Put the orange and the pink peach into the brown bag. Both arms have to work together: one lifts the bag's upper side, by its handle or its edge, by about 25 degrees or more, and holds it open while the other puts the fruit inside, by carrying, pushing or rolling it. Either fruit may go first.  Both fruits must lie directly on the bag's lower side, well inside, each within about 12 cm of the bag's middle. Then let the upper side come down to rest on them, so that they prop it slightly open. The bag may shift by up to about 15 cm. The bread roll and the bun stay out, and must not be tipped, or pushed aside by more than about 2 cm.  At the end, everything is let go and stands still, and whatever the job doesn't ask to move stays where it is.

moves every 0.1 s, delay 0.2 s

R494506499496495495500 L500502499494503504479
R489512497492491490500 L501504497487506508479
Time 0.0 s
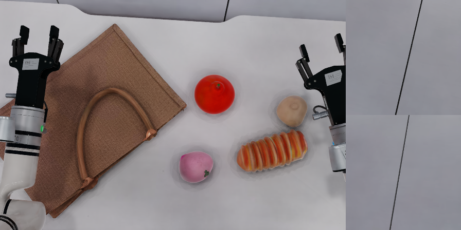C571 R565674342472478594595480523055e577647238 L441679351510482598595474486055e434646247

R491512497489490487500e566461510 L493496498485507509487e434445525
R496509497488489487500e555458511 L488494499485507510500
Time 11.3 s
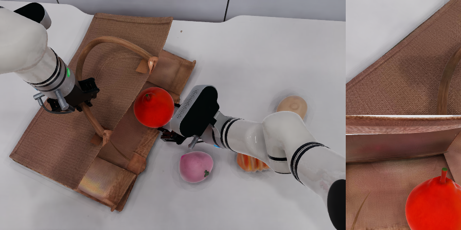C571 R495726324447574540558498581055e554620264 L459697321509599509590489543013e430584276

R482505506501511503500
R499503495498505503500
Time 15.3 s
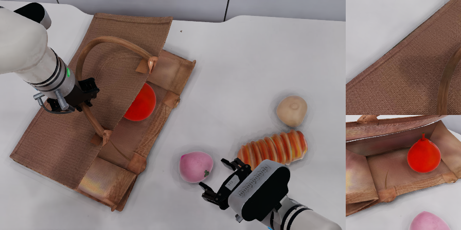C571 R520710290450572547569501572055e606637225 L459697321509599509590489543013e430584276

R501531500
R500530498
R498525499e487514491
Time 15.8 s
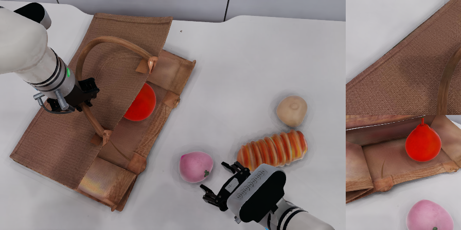C571 R521720291450572548569499573055e603641223 L459697321509599509590489543013e430584276

R496521499499501500500
R489511506500499500500
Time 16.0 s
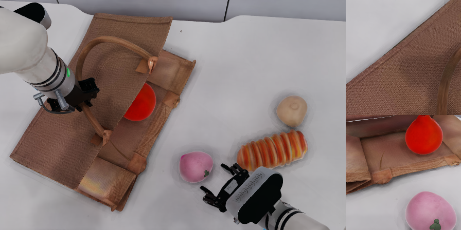C571 R521727291450573548569500572055e600644221 L459697321509599509590489543013e430584276

R483503512500497501500
R473498517501494501500
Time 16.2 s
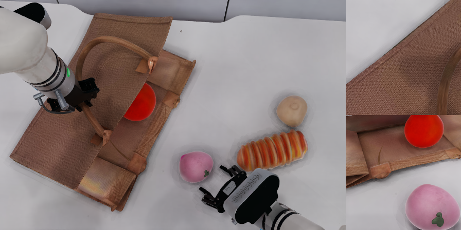C571 R521729291451573548569500572055e598645222 L459697321509599509590489543013e430584276

R467498519501492501500
R476498512501494501500
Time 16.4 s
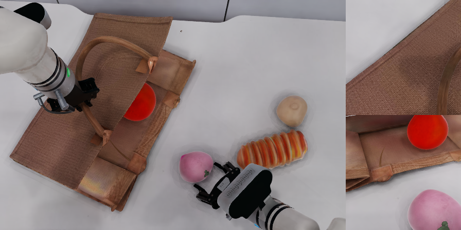C571 R516730294449573546567500574055e595644228 L459697321509599509590489543013e430584276

R477496513501496501500
R474500512501497500500
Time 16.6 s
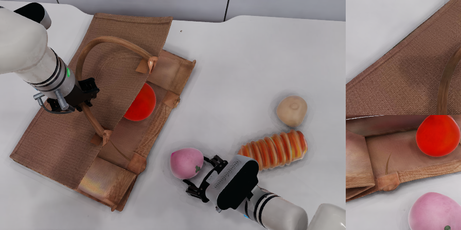C571 R510729297446572544563500577055e593644234 L459697321509599509590489543013e430584276

R467497514501497501500
R467497511500497501500
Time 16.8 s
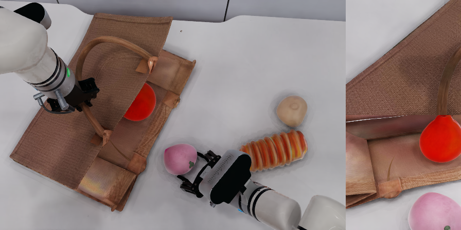C571 R507730299446572543562500578055e589643237 L459697321509599509590489543013e430584276

R469494511
R469492511
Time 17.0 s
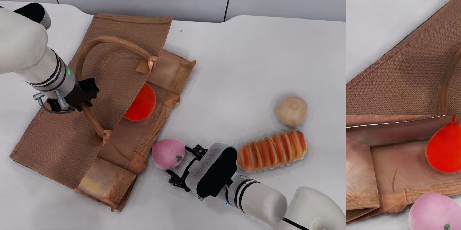C571 R501730302445572542561500579055e585643241 L459697321509599509590489543013e430584276

R465494512501499501500
R463497513
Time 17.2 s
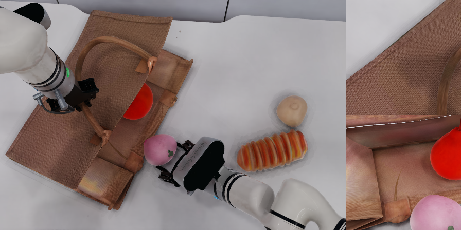C571 R496728304445572542561500580055e580643244 L459697321508599508590489543013e430584276

R473497507
R472496507
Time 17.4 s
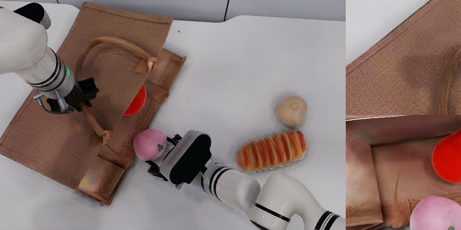C571 R491729306445572543561499579055e576643246 L459697321508599508590489543013e430584276

R469499512500501501500
R473497508
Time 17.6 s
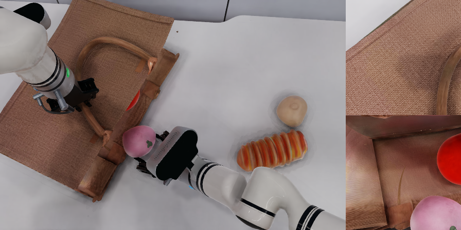C571 R486728308445572542561499580055e569642248 L459697321508599508590489543013e430584276

R476497504501501501500
R479500509501504500500
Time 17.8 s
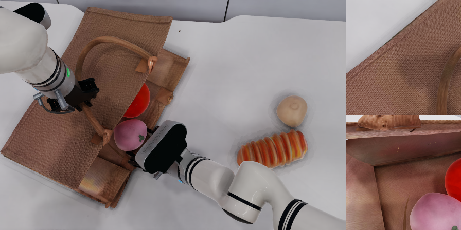C571 R480728310444571543561500579055e564642249 L459697321509599509590488543013e430584276

R493497495
R510492480e528508491
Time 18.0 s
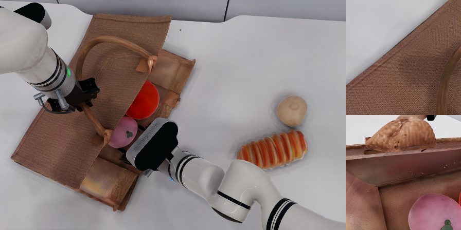C571 R477728313446571546564499577055e560642248 L459697321509599509590488543013e430584276

R528490479e543507489
R534489483
